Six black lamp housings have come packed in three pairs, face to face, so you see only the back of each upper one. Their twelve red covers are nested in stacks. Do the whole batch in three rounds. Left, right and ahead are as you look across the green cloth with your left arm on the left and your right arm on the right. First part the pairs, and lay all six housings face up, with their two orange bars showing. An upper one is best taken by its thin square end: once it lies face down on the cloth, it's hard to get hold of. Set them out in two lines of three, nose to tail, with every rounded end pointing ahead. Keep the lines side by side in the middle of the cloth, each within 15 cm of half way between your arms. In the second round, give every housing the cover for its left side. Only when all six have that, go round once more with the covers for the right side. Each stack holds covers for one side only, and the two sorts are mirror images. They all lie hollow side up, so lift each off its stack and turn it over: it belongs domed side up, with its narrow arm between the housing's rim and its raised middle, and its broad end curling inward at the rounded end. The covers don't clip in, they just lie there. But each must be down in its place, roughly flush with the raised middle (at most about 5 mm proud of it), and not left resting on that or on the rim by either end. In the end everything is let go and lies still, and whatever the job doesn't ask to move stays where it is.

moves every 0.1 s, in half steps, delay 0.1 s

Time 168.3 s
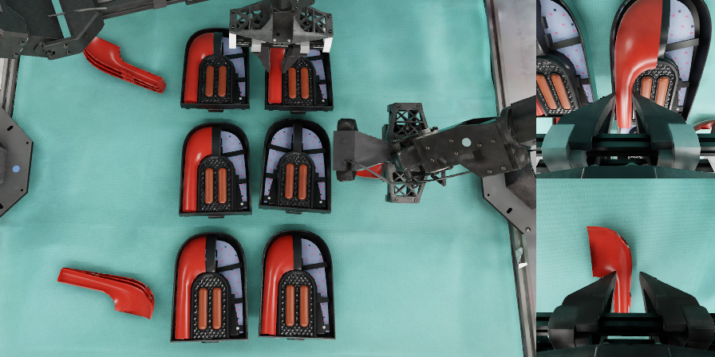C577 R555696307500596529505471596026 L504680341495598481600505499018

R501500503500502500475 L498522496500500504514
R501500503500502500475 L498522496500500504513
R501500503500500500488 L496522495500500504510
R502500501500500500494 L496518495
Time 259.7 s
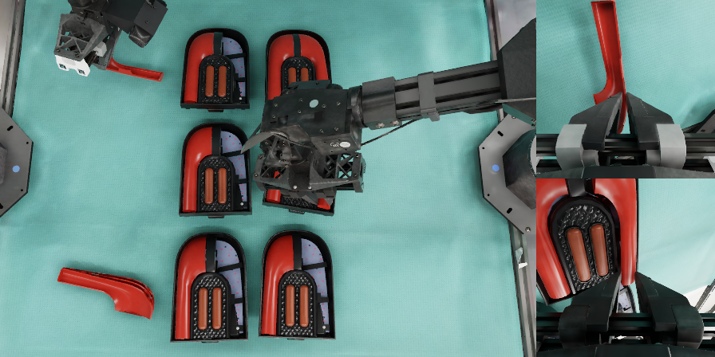C577 R522682285539588474590457488014 L433687345492597475473474407003

R500504500
hold
hold
hold
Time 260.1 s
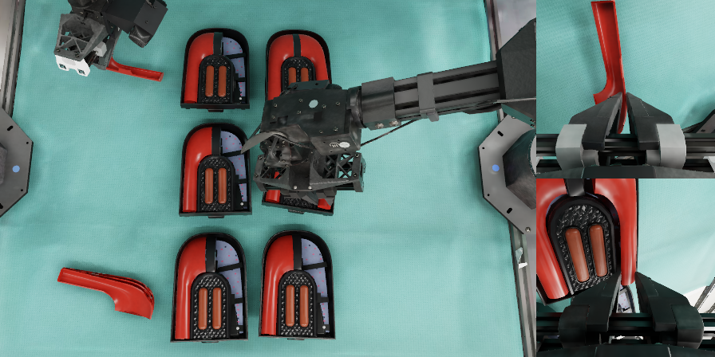C577 R522682285539588474590457489014 L433687345492597475473474407003

hold
hold
hold
R502500501
R501500503
R501500503
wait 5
R501500503497502501490
hold
R501500503496502502490
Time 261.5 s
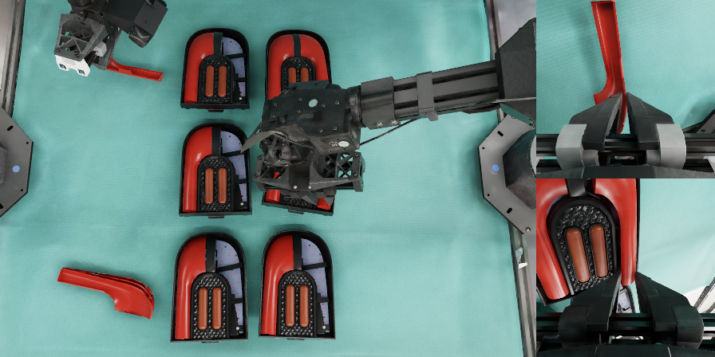C577 R522682285539588473590457490014 L433687345492597475473474407003

hold
R502500501497500501514
R502500501500500500509
R502498501500500500506
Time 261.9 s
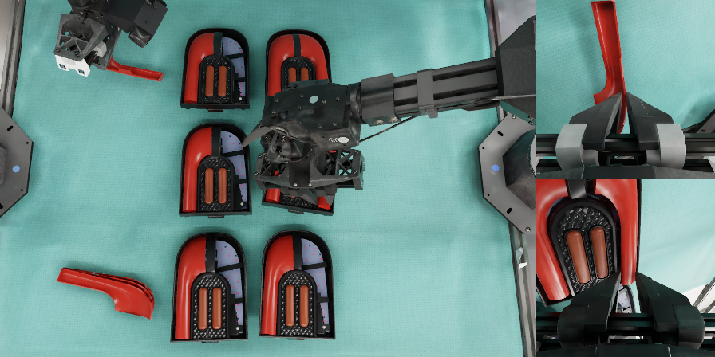C577 R522682286538588471590457490020 L433687345492597475473474407003

hold
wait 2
R502492501
R496486502
R492472505
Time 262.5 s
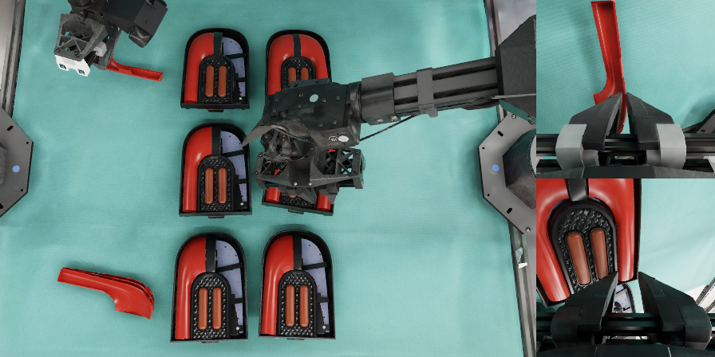C577 R522682286539587471590457490023 L433687345492597475473474407003

R486462508
R489462519502502520513
R495466527504502535513
R505480538506502548515
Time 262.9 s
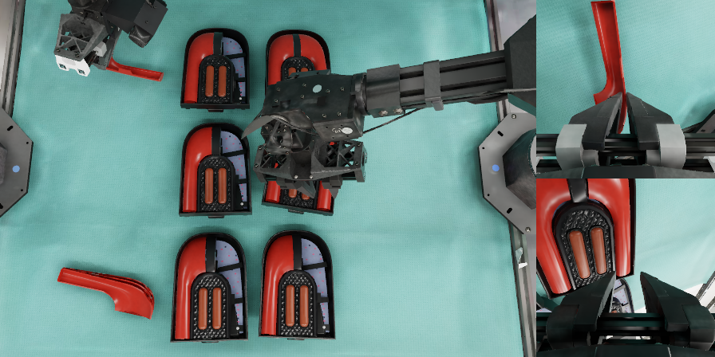C577 R522678288535589471591461490031 L433687345492597475473474407003

R512496542508502552508
R512504538507504546508
R509506531507502539505
R504504516503500523500
